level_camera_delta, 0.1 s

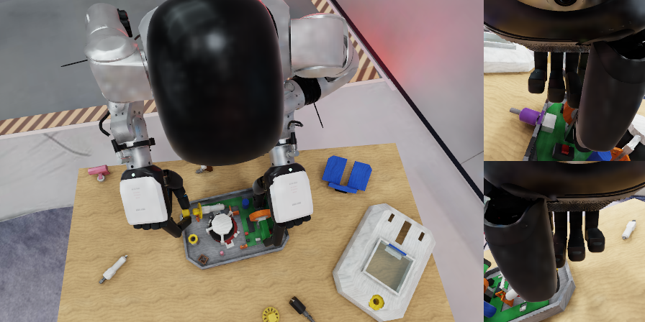R -125 656 155, 48 88 6, 8 3 -100, 14, tips 5 98 210, -9 157 198, -14 78 131, -32 80 122, -51 87 115. L 49 670 139, -62 76 -19, -22 6 97, 68, tips -51 -72 187, -71 -195 182, -50 -79 119, -66 -79 108, -83 -84 96. Camera 895, 0 92 40, 100 0 0

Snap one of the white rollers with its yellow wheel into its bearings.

R504500495497500499486t500500500m500500500r500500500 L500500500500500500475t500501500i500501500r500500500l500500500
